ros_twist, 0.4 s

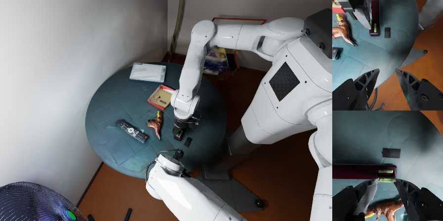R 352 -17 55, 3 3 -100, 41 91 4, 44. L 367 176 85, -16 -34 -93, -90 44 0, 40. Camera 398 336 753, 3 -57 -82, -100 -5 0

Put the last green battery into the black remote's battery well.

right_twist: {linear: {x: -0.004, y: -0.001, z: -0.035}, angular: {x: 0.12, y: -0.03, z: 0.00}}
right_gripper: {position: 0.033}
left_twist: {linear: {x: 0.000, y: 0.000, z: 0.000}, angular: {x: 0.00, y: 0.00, z: 0.00}}
left_gripper: {position: 0.040}
